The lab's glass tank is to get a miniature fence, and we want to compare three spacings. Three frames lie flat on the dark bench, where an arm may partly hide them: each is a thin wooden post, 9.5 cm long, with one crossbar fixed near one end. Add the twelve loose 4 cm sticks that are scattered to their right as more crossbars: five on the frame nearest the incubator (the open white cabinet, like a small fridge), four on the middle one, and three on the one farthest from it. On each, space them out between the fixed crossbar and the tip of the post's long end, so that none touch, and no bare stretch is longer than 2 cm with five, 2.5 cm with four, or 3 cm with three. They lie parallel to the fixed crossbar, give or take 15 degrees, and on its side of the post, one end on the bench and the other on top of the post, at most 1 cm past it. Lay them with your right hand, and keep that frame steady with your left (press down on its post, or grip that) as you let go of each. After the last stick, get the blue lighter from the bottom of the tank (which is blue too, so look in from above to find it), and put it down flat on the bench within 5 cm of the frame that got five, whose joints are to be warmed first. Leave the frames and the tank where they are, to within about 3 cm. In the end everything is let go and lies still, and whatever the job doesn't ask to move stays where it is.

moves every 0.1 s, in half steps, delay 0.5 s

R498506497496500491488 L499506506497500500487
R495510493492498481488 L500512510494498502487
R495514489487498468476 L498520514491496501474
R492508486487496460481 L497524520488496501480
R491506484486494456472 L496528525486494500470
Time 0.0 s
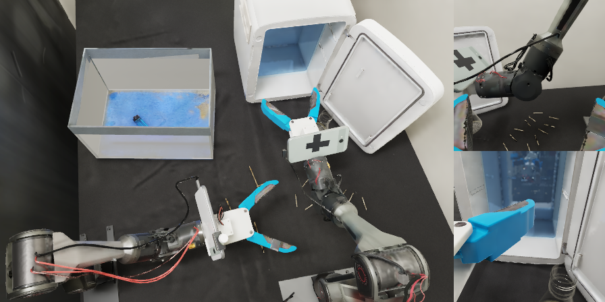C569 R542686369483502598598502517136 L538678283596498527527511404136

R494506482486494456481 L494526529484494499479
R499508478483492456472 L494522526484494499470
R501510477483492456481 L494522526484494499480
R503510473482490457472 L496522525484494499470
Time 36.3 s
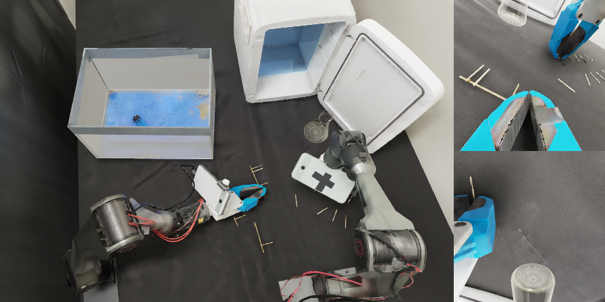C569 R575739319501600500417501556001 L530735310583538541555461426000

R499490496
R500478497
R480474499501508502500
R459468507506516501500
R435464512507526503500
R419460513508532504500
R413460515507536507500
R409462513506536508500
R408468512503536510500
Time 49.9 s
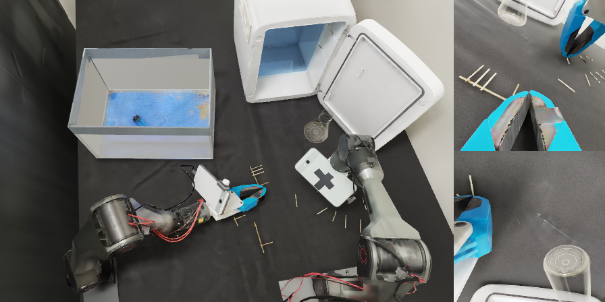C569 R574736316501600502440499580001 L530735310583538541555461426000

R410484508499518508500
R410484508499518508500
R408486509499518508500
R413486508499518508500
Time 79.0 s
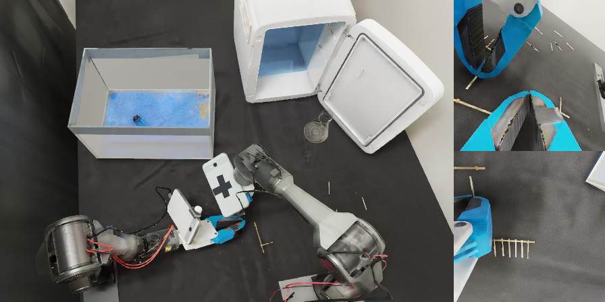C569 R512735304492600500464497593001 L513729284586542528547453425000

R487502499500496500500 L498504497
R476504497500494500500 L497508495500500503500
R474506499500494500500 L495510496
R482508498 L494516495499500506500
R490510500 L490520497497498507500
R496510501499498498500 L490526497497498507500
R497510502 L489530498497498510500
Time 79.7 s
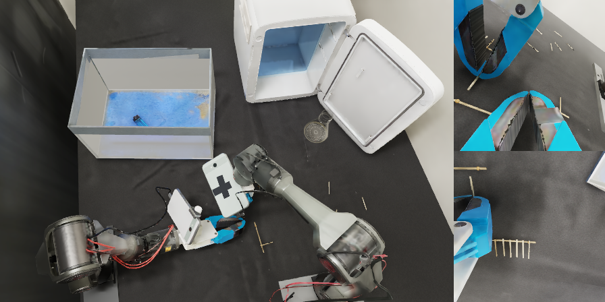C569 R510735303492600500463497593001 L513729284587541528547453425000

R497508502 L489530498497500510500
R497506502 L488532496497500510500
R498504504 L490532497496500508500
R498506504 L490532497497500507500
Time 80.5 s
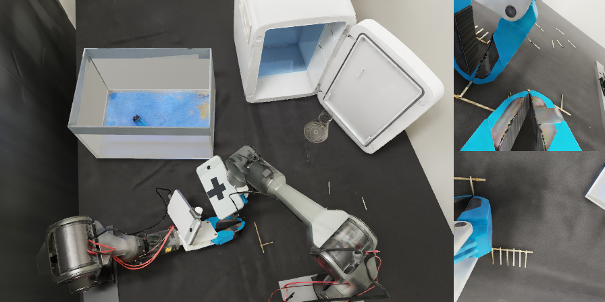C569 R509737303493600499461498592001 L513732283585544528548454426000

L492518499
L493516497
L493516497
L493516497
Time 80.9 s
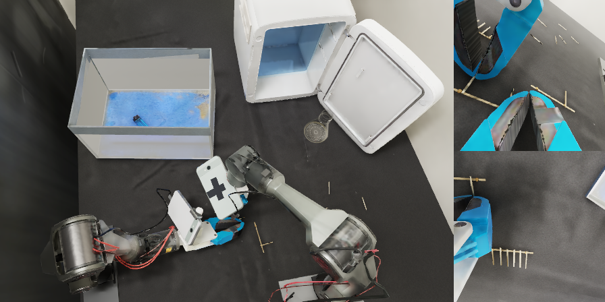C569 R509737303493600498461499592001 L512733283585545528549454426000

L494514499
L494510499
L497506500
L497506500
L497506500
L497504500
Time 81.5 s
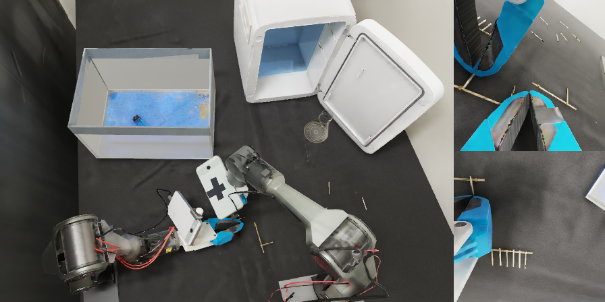C569 R509737303493600499461499592001 L512735283584546528550454426000

L497504500
L497504500
L497504500
L497504500
L497504500
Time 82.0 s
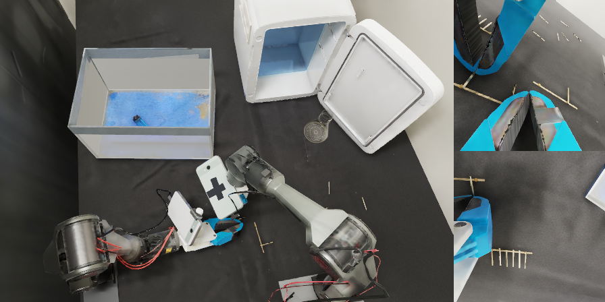C569 R509737303493600498461499592001 L512735283584546528550454426000

L497504500
L498504501
hold
R500500500499500498514
R500500500499500498508
hold
R495496503
R496494505
R497496502
hold
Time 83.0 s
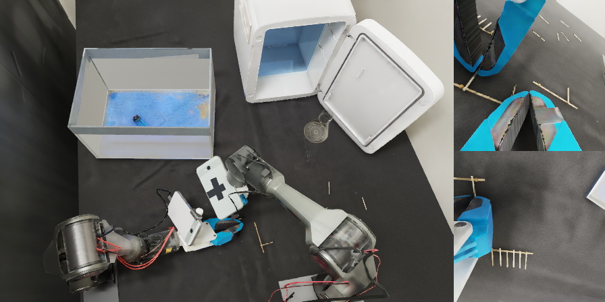C569 R509738302494600498461500592009 L512735283584546528550454426000

R500494500501502502500
R498488501
R510482507502504503500
R523474511505508504500
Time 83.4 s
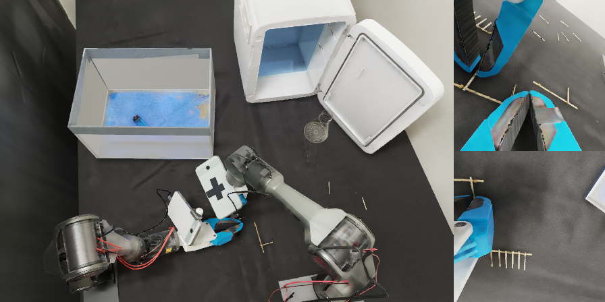C569 R508738303493600498461499592006 L512735283584546528550454426000

R536474509506494501507
R550480504504480499507
R562488500504464495500
R572490501504454492500
R576490500506450491500
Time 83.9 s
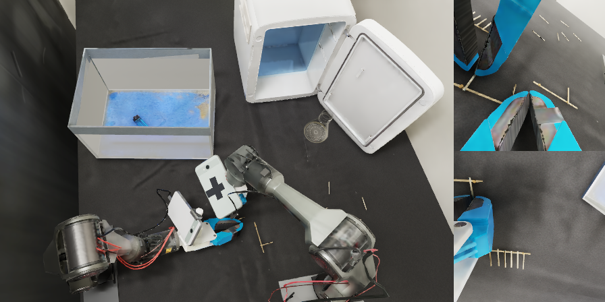C569 R508736304492600500462497592006 L512735283584546528550454426000

R579492500505448489500
R578494499505448489500
R576496500503448490500
R576496500503448490500
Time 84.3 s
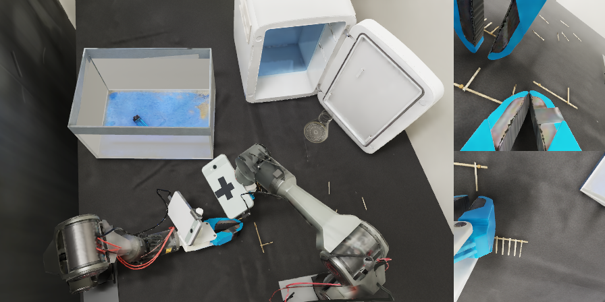C569 R515733305491600502449494586013 L512735283584546528550454426000

R576498500503448490500
R576502500501446492500
R576504500501446492500
R574506501501446492500
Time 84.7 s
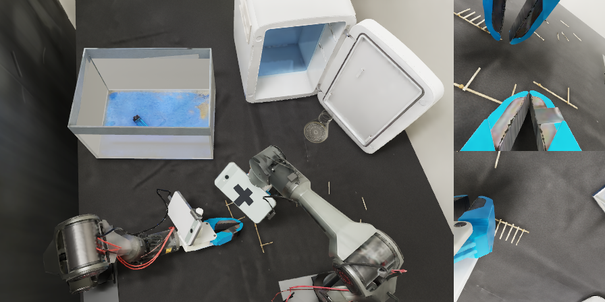C569 R526732306495600503424494565013 L512735283584546528550454426000

R571506503501448492500
R568508506500450493500
R561510506499454496500
R548508505500462497500
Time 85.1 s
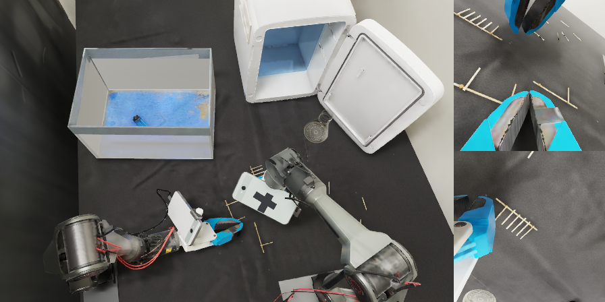C569 R537732307497600503409497540013 L512735283584546528550454426000

R541508505500468497500
R533506506502474499500
R531506505502478499500
R526504506502482499500
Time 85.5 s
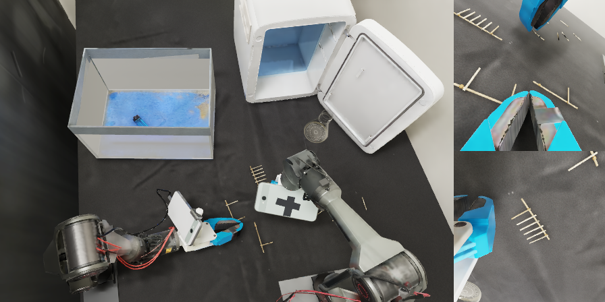C569 R547733307500600501401500515013 L512735283584546528550454426000

R521504505502486499500
R515508504503492500500
R510514503
R508516504
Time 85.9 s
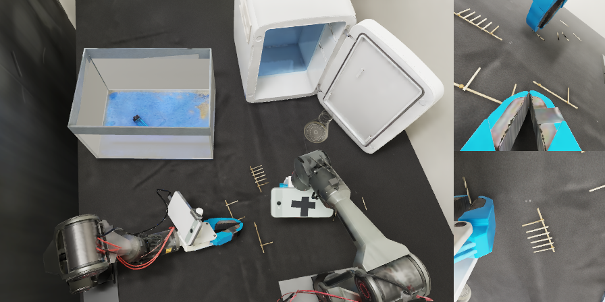C569 R551734307500600499400500501013 L512735283584546528550454426000

R505512504
R507508503
R506506501
R506504501
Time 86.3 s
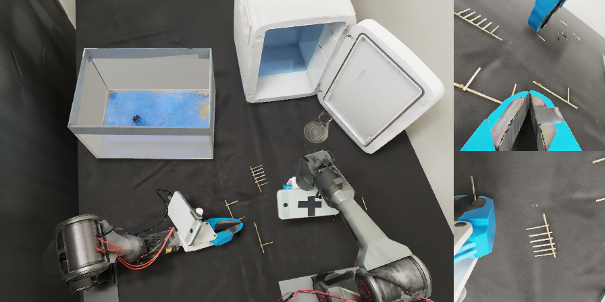C569 R553735307501600499400501496013 L512735283584546528550454426000

R506504501
R506504501
R506502501
hold
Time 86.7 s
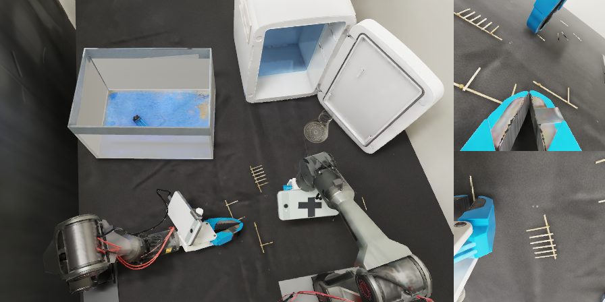C569 R553736307500600500400500496013 L512735283584546528550454426000

hold
hold
hold
R500504503
R500510503
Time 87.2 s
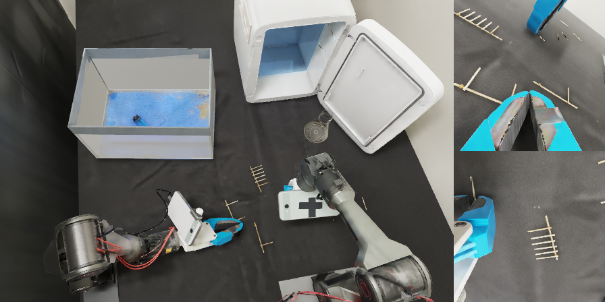C569 R554737307500600500400500496013 L512735283584546528550454426000

R500516503
R501518502
R503516500
R502510499
R502508499
R502508499
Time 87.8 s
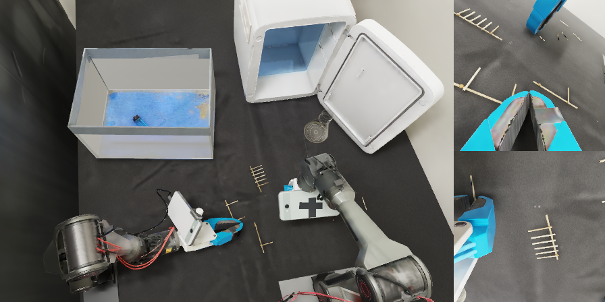C569 R553738308500600501400500496013 L512735283584546528550454426000

R502508499
R502508499
R502508499
R502508499
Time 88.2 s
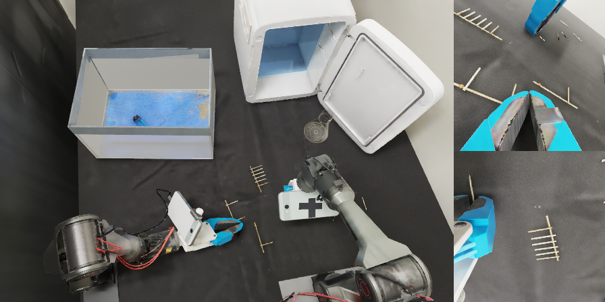C569 R554738308500600501400500496013 L512735283584546528550454426000

R502508499
R500506500
R500506500
R502506499
R502506499
R502506499497500500487
R502506499497500500487
R500504497
R499504496
R499504496
R499504496
R499492496
R499478496
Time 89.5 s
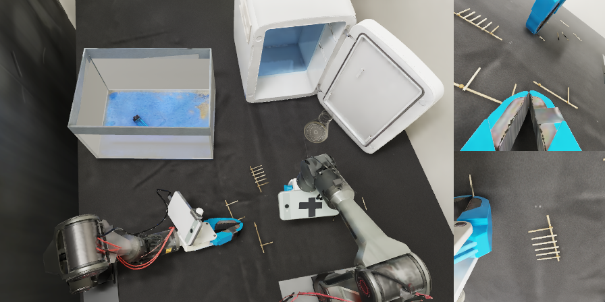C569 R554739308500600501400500496001 L512735283584546528550454426000

R484476494499512498500
R467472494500524500500
R450470491503540500500
R440468488503548500500
R434470486502552503500
R435470485502552503500
R434474483501552504500
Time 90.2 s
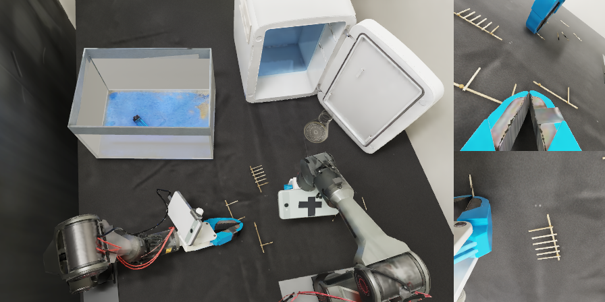C569 R551738308501600500400501503001 L512735283584546528550454426000

R431476483501552504500
R430478481499554506500
R429478479497554507500
R431480478496554508500
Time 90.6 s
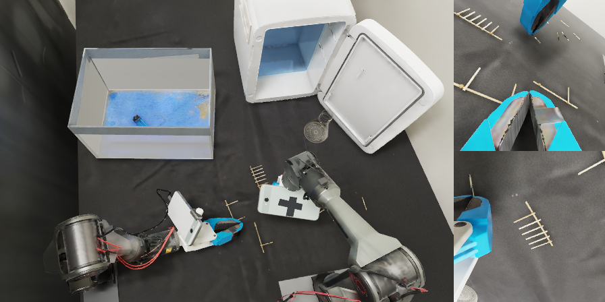C569 R543736307501600502403500526001 L512735283584546528550454426000

R431482478496552508500
R429484477496552508500
R429486477495552506500
R431488475493552507500
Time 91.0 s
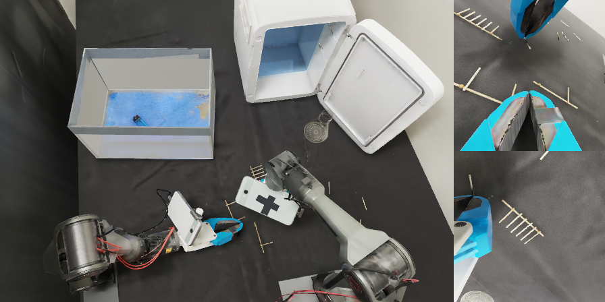C569 R532734305500600502417499555001 L512735283584546528550454426000

R437490476493548507500
R451488479495536506500
R457488481496530505500
R460486485496524505500
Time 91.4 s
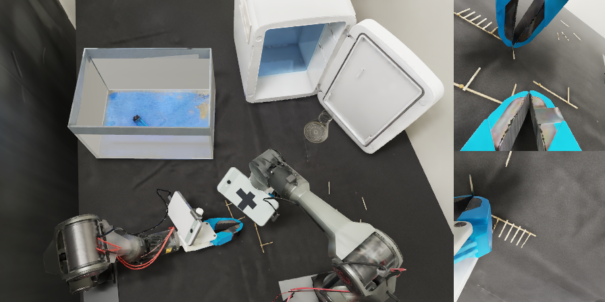C569 R523735304498600501433497574001 L512735283584546528550454426000

R461486486496522505500
R465486488498520504500
R475490489497512502500
R482494488497506500500
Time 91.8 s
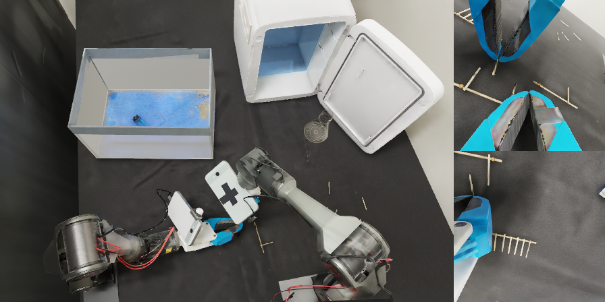C569 R516736302496600499451499587001 L512735283584546528550454426000

R487492489
R489490491
R490490493498502501500
R491490494
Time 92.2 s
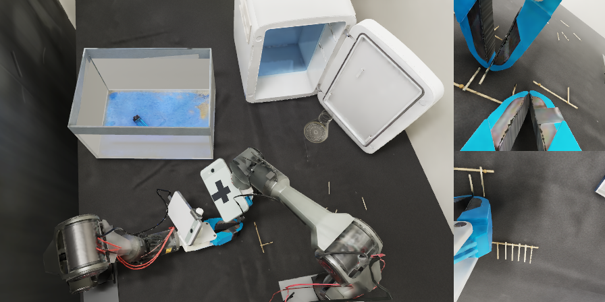C569 R512737301495600498461500592001 L512735283584546528550454426000

R491492494
R488488494
R488488494
R490488493
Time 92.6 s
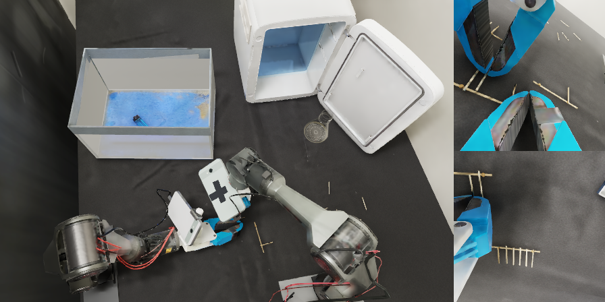C569 R512739301497600497461502592001 L512735283584546528550454426000

R490488493
R490488493
R491488494
R491490494
R492490496
R497492500
R501492502
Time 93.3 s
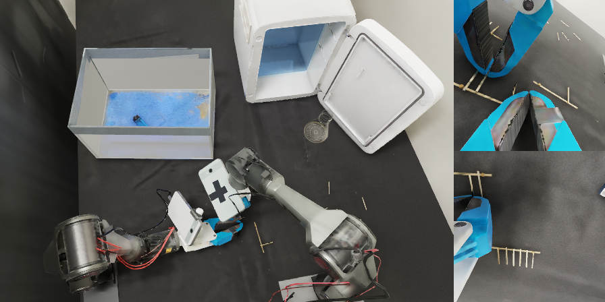C569 R512739300497600497462502592001 L512735283584546528550454426000

R503494500
R504498499
R504500499
hold
